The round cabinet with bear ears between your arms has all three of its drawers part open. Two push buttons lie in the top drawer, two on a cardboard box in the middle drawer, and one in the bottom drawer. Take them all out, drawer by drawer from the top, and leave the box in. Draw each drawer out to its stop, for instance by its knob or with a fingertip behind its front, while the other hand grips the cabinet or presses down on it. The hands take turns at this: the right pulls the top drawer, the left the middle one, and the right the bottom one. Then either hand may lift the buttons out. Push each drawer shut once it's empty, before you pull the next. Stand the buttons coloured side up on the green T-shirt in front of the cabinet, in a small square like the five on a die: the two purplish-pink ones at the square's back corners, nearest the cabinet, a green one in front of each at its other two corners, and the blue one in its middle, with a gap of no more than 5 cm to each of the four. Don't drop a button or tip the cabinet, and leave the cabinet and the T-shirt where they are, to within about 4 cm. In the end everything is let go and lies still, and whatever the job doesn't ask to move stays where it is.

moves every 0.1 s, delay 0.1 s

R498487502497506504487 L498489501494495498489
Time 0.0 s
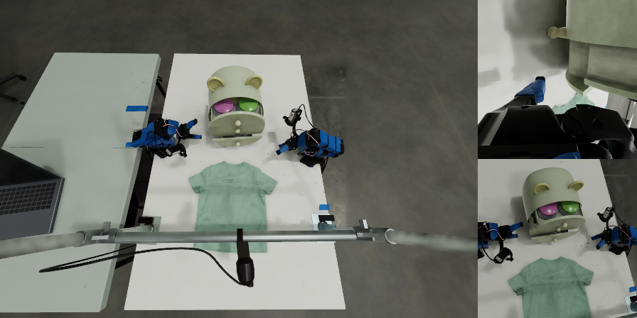C570 R545659316445583510572541556114 L463652327579560509440580496114

R495475502495510508487 L496480502487490497489
R494468503493512510478 L495475503485488497481
R495468504493513510485 L495476503485488497487
R494468505493513510478 L496476503485487496481
R494469505493512510485 L496477503484487497487
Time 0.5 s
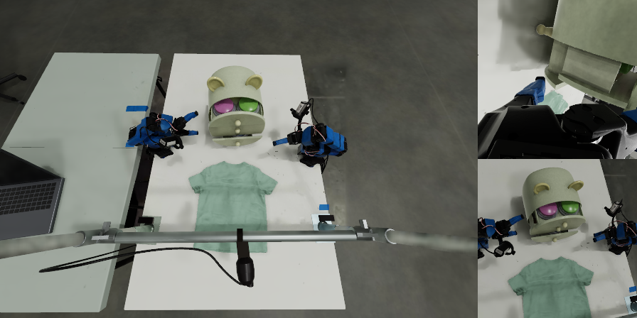C570 R543644318435574514574558535086 L461639328582556510449580467089

R494469505492512510478 L496477503484488497480
R494468505492512511485 L497477503485488497487
R494468505492511511478 L498478503485488496481
R494468505492511511485 L498479504484488496487
R493469505491511511478 L499479504485488496481
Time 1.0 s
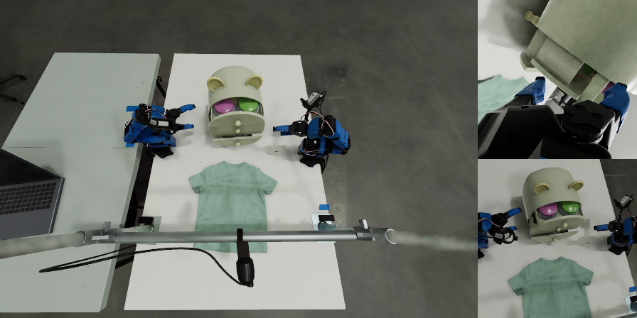C570 R540630320426565519567573512057 L459628329583554513463571441064

R493469505491510511485 L500480503484488496488
R493469506491510512478 L501482503484488497484
R493469506491510512485 L502483504484488497490
R493470506491509512478 L503485504484489497486
R493471506490509512485 L504486504484489496491
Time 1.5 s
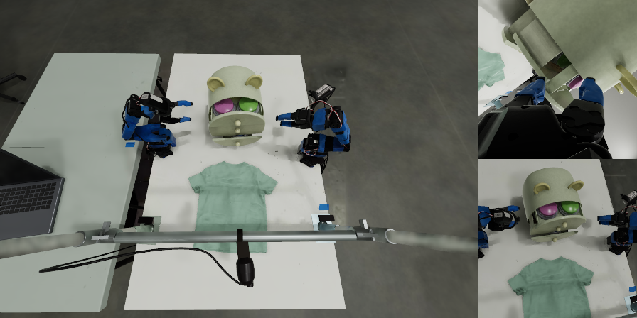C570 R536614324418552524549586485022 L460617331585551515484552416039

R494470506490509513477 L505487504484489496488
R494471506490508513485 L506489504484489497492
R496483503476513513494 L508490504484489497489
R498494500461517514500 L509491505483489497493
R499498499457518514500 L509492505483489497491
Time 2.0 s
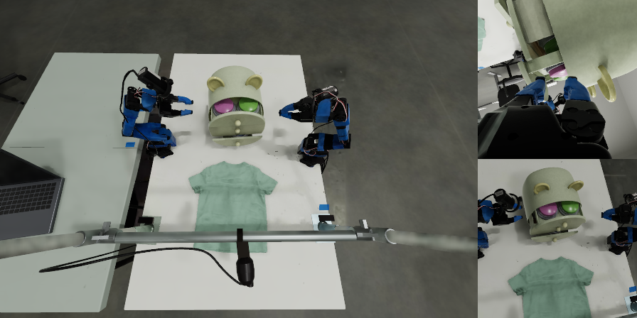C570 R534604326414543528520579442000 L463610333586549517504527404022

R500498498458518514500 L510494505484489497495
R500499498457518513500 L511495505484489497493
R500499498457518513500 L512495505483489496495
R499499498457518513500 L513496505483489496494
R499499498457519513500 L513497505484490496500
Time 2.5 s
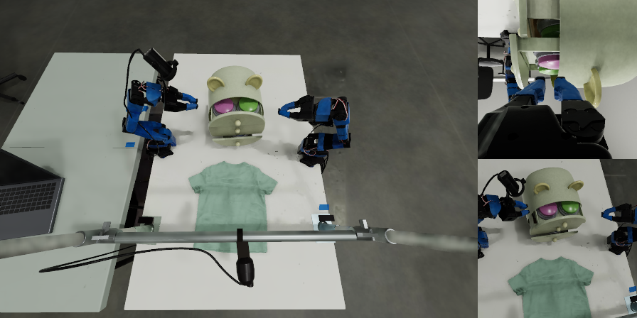C570 R534603327413541528475511404000 L468607335585549519523497403013

R499499498457519512500 L513495506484490496500
R500499498457519512500 L513492506484489496500
R499502500469515506500 L513493506483489496500
R496506503482510499500 L513495505483489497500
R495508505486508496500 L513497506483489497500
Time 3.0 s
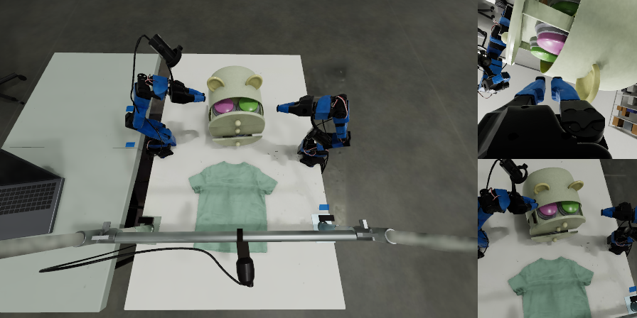C570 R533604327414544527452450428000 L474602338586547521539468413011

R496508506486509496500 L514498507484489496500
R496508506486510497500 L515500508484489497495
R496508506486510497500 L516501508484489497495
R496507506486510496500 L520509513486489499492
R497506505488509497500 L521514516489490500500
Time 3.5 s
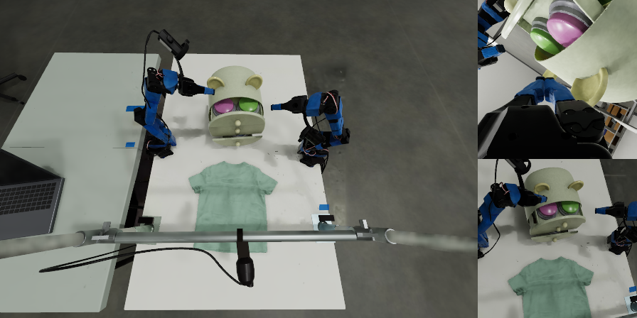C570 R530608331422555529438437452000 L482602342584548524550445433000

R498505503492506498500 L516512513492492501500
R498504503492506498500 L509512508495496501500
R498504503492507498500 L505515506497497501500
R498505503493506498500 L503518504498498503500
R499503502495504498500 L501509503
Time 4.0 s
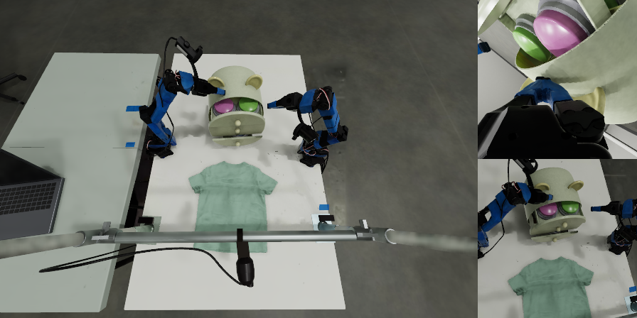C570 R529610333427561530432434469000 L488609346581552526556443441000

R499503502495504499500 L500508501
R499503501495504499500 L500508501
R499503501495504499500 L499510500498499501500
R499503502495504498500 L499512500498499502500
R499503502495504498500 L500513500498499502500
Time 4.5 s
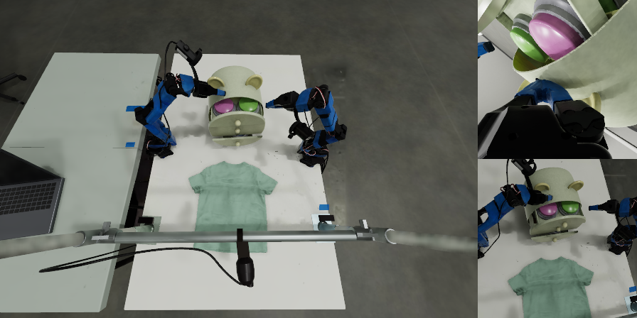C570 R528611334430565530429433480000 L488610347583548527554441440000

R499502501496503499500 L500513500498499503500
L500512500497499504500
L500511500497499504500
L500512500497499505500
L500512500497499505500
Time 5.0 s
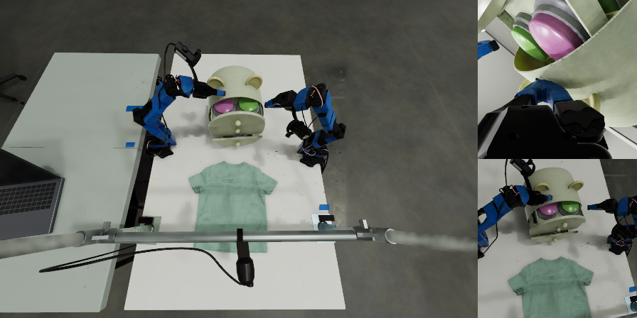C570 R528612334432567530428433484000 L488610347584546528553440440000

L500511500497499504500
L500511500497499504500
L500511500497499504500
L500511501497499504500
L500511501497499504500
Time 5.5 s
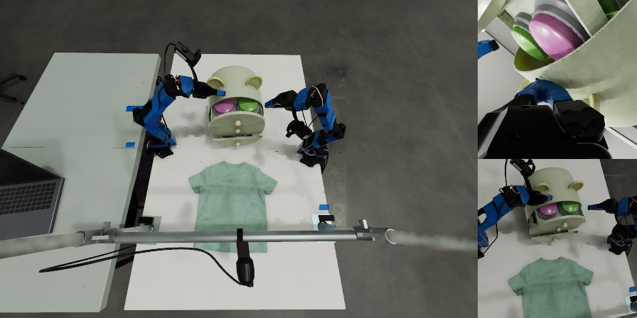C570 R528612334432567530428433485000 L488610347584546528553440440000

L500511500497499505500
L500511501497499505500
L500511501497499504500
L500512501497499505500
R492505499500498500500 L500511500497499505500
R484510499500497500500 L500511500497499504500
R480513499500496500500 L500511501497499504500
R480515498500496499500 L500511501497499505500
R484512490500493499500 L500512500497499505500
R489509482500491499500 L500512500497499505500
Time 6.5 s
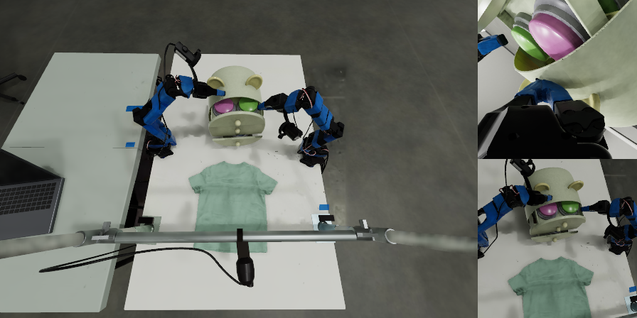C570 R521617334431567526428433481000 L488610347584546528553440440000

R494504476500489500500 L500511501497499504500
R499502473500488501500 L500511501497499504500
R500500480500491501500 L500511501497499505500
R500500481500491501500 L500511501497499505500
R500501481500491500500 L500512500497499505500
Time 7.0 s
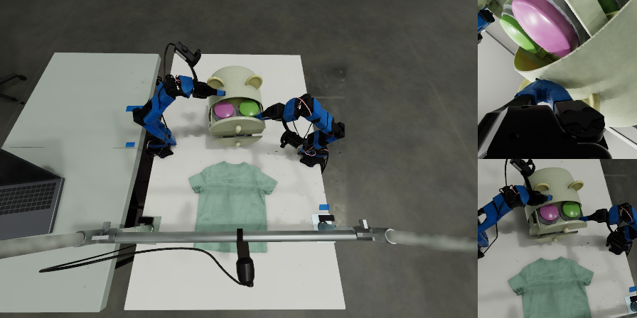C570 R519618325428568516431434472000 L488610347584546528553440440000

R500501479500490500500 L500511500497499504500
R500501486500494500500 L500511501497499504500
R501501488500494500500 L500511501497499505500
R501501488500494500500 L500511500497499505500
R500500488500494501500 L500511500497499504500
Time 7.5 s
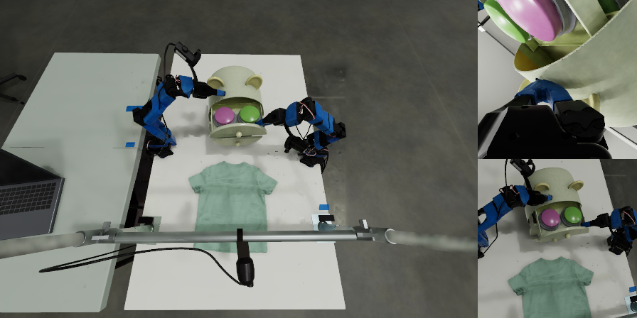C570 R519618319427567509434433465000 L488610347584546528553440440000

R500500488500494500500 L500511501497499504500
R501501489500494500500 L500511501497499505500
R500500488500494501500 L500512501497499505500
R500500489500495500500 L500511500497499504500
R500501491500495500500 L500511500497499504500
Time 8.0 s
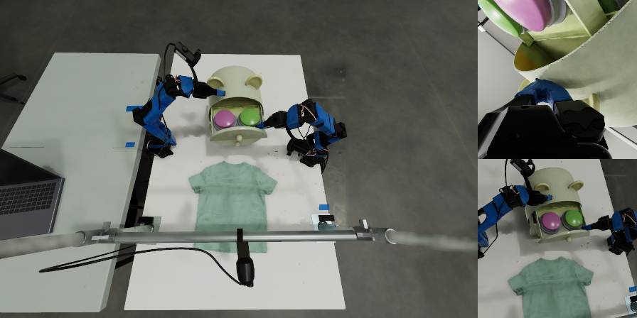C570 R519618317426567506436433463000 L488610347584546528553440440000

R500501492500496500500 L500511501497499505500
R500501492500496500500 L500511501497499505500
R500500492500496500500 L500511500497499504500
R500500492500496500500 L500512501497499505500
R499500492500496501500 L500511501497499505500
R499500492500496501500 L500511501497499504500
R500500492500496500500 L500511500497499504500
R500501492500496500500 L500511500497499505500
R499500492500496501500 L500511501497499505500
R500500492500496501500 L500511501497499504500
R500501492500496500500 L500511500497499504500
R500501492500496500500 L501511500497499505500
R500496501500500501500 L498497497498500503514
R500492510500505502500 L495482494498501501508
R500491516500507502500 L496475492498501499507
R499485513504503502514 L492480482499505498519
R498479508507497503510 L487489472499509500519
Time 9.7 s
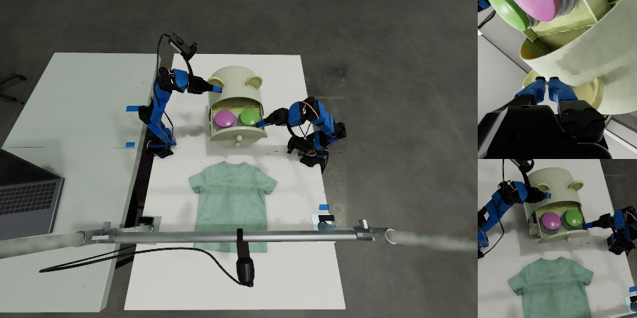C570 R520614319425565509436431465001 L485604344583549525553441439013

R498480504508496504507 L487494474499509501513
R494489503510493503512 L489495476503511501516
R491493502514490502512 L490498475507515502515
R488495502515489502521 L491500476509516503520
R488495501515488503514 L493503479509516504513
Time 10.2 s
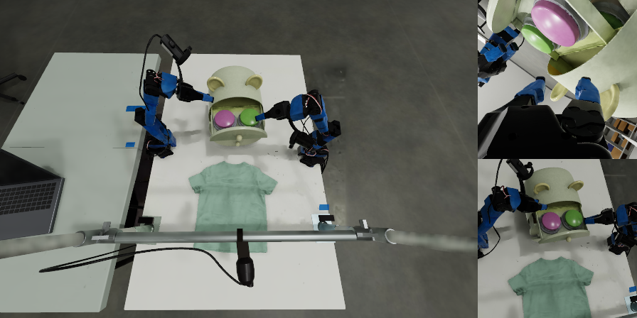C570 R517608320421560511445438443024 L479602332585551511540449424043

R488496500516488502521 L495504481510515503517
R487494500516488503514 L496504482510516503511
R487495500516489503522 L496504482510516503516
R487495500516489503515 L496504482510516502511
R486496501516489503522 L496504482510516502516
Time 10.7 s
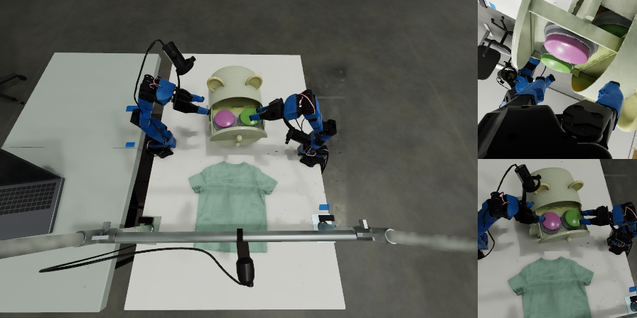C570 R512606322418556511460456420055 L477604323583555498520468407067

R486497501515490502515 L496504483509515502510
R491499500509494501509 L498503488505509501506
R494503500505497499509 L498502495501503501500
R495505501504498498507 L499501498
R495506502503498497505 L499500498
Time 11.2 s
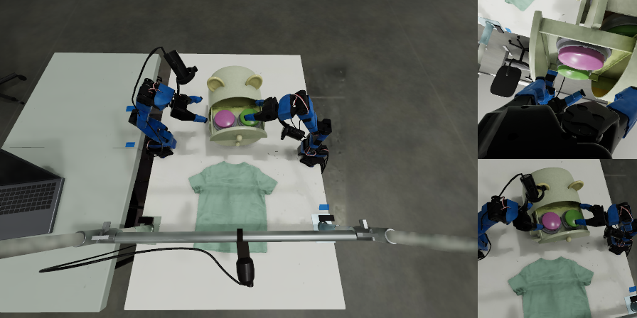C570 R508607322418556511467469411075 L476605319582557492508476403077

R495505503503498498500
R495505503503498498500 L500502498
R496506502503498497500 L500501498
R496505502503499498500
R498502501
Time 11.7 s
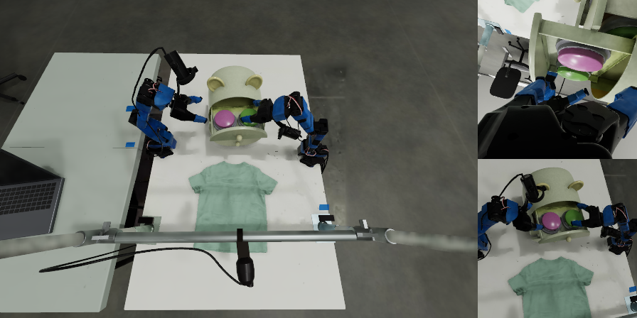C570 R505609323419558511468473409076 L476605319581558492508476403077

hold
hold
hold
hold
hold
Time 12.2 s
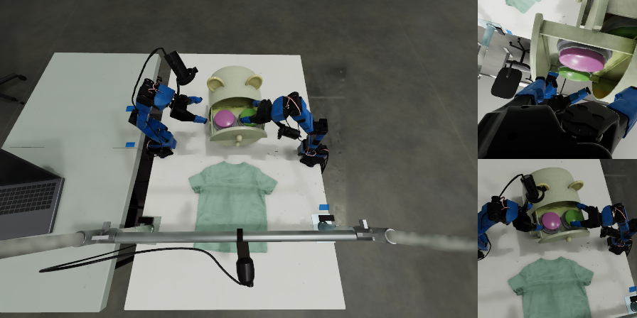C570 R505610323420559511468474409076 L476605318581558492507476403077

hold
hold
hold
R500507501500500496500
R501516502499501491500
R502519503498501489500
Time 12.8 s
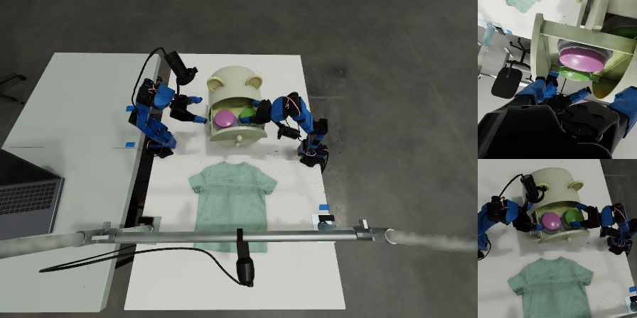C570 R505611323421560511468475408076 L476605318581558492507476403077

R503518505498502489500
R503518505498502489500
R502516503498501490500
R502513502499501493500
R501511502499501496500
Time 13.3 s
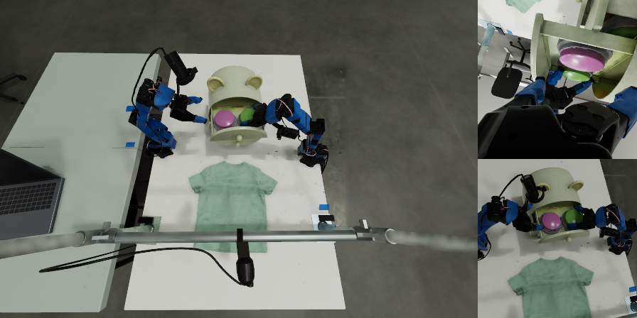C570 R506619324432572511463478410076 L476605318581558492507476403077

R501507501499501497468
R501504500500500498468
R500503500500500498472
R501503500500500498472
R500502500500500499472
R500491501500500505490
R500479501501501511490
R500472501502501515490
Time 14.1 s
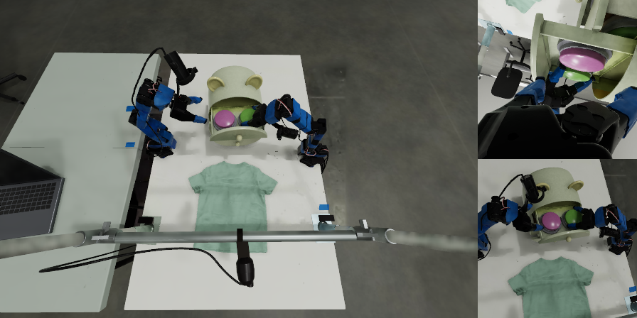C570 R506619324432572511463478410073 L476605318581558492507476403077

R500466501503500518490
R501475501502501513490
R501488501501501506490
R501494501
R501494501
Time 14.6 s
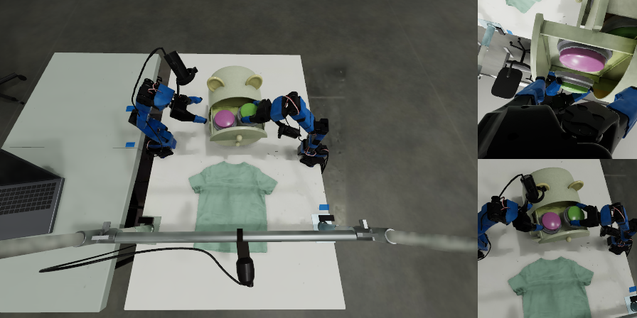C570 R506612324422561512466475409073 L476605318581558492507476403077

R501494501
R501494500
R501494501
R501495501
R500495501
R500495501
R501495501
R501495501
R501495501
R501495500
R501495501
R500495501
R500496501
R501496500
R501497501
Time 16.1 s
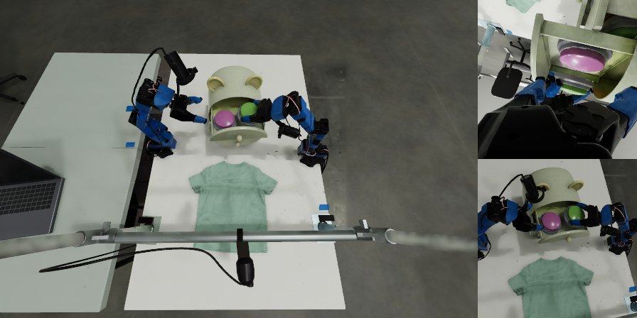C570 R506611324421560513466475409073 L476605318581558492507476403077

R501496501
R515491500500501503490
R529487499501502505490
R537482499501502507490
R525486500501502506490
R524489497500501505490
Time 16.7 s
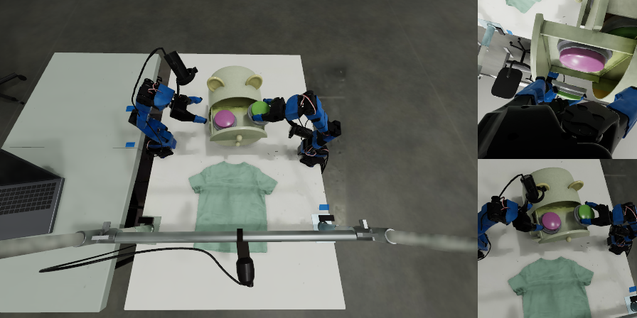C570 R517606324418555514467474409073 L476605318581558492507476403077

R530490493500499503490
R536487491501499504490
R523491494500499504490
R519498487500494503490
R522504477500488500490
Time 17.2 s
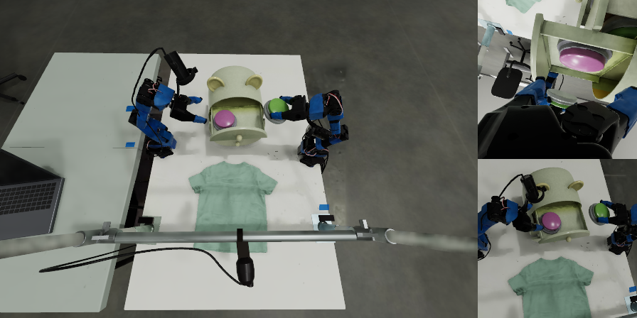C570 R529604321416552513469473409073 L476605318581558492507476403077

R523501476500487501490
R518504475500485501490
R515508472500482500490
R513509470500480499490
R510508471500480498490
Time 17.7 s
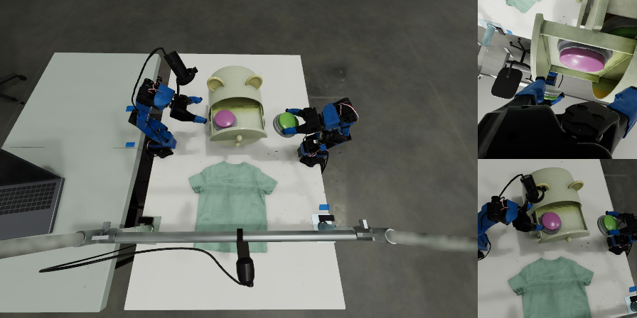C570 R537607307416553489496473404073 L476605318581558492507476403077

R507508471501480497490
R505509471501480496490
R504511470502480495490
R503511468502480496490
R500514466502481496490
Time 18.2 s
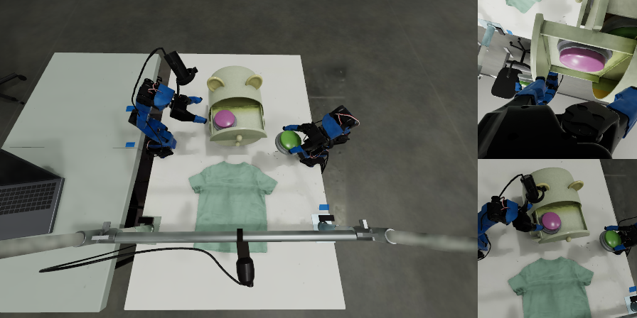C570 R540613292428559464527475407073 L476605318581558492507476403077

R499517466502483496490
R499514474502488497490
R497515476502490497490
R494520474502491497490
R493523472502491497490
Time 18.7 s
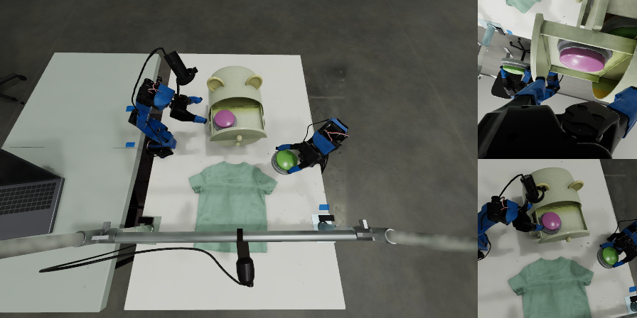C570 R537621278441565452545477414073 L476605318581558492507476403077

R496515482502495498490
R493513482501496498490
R488516477500496499490
R486522473502496498490
R492515483502497498490
